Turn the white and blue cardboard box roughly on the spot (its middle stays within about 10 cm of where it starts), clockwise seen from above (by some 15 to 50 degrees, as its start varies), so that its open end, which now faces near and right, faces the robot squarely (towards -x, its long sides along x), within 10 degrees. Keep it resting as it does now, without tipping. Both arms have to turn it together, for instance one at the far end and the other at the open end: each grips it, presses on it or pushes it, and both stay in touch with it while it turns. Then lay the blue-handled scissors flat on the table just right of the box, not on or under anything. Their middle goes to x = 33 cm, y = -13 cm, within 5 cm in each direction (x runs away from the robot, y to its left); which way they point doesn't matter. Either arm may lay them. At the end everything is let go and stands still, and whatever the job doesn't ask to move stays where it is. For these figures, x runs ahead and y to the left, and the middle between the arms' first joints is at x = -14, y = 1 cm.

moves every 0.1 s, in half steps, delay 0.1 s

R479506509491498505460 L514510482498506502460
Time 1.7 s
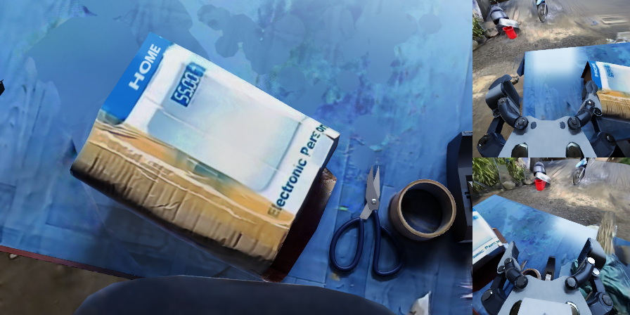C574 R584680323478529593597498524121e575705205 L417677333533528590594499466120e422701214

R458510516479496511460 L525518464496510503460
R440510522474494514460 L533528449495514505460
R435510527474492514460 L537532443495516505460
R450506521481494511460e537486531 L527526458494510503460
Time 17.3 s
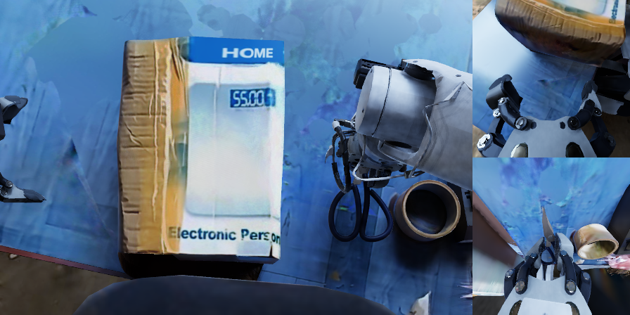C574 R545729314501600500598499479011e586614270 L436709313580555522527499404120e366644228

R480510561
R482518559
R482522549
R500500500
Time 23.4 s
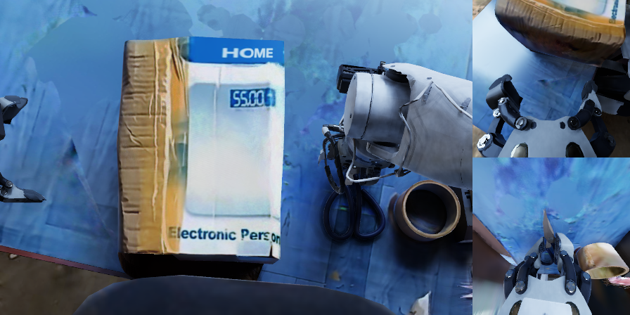C574 R544740315501600499599499489020e581620274 L436709313580555522527499404120e366644228

R481472555
R484484543
R486498534
R486506534
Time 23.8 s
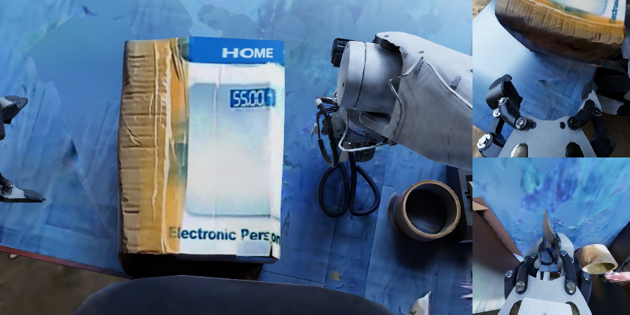C574 R541734323501600500599499489020e577619275 L436709313580555522527499404120e366644228

R485506538
R490506528
R492510519e493524505
R494514513e497524504
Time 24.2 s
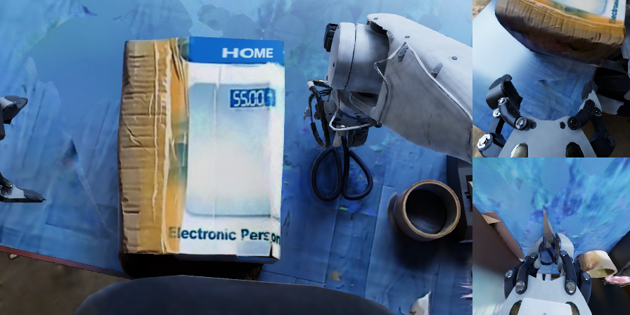C574 R539735329501600499599499489020e572623277 L436709313580555522527499404120e366644228

R495516509
R497514508
R495510507
R497512504
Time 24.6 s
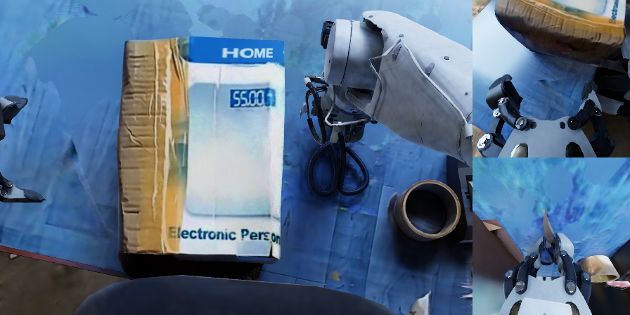C574 R538738331501600499599499489020e571627278 L436709313580555522527499404120e366644228

R498514502
R500510500
R500504500
hold
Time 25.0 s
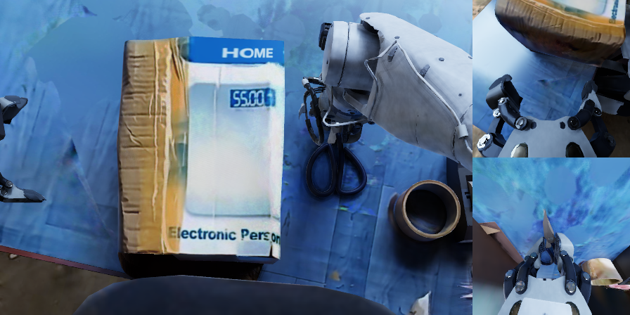C574 R538740331501600499599499489020e570628278 L436709313580555522527499404120e366644228

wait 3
R500502500500500500523
R500500500500500500523
R500500500500500500520
R500500500500500500505
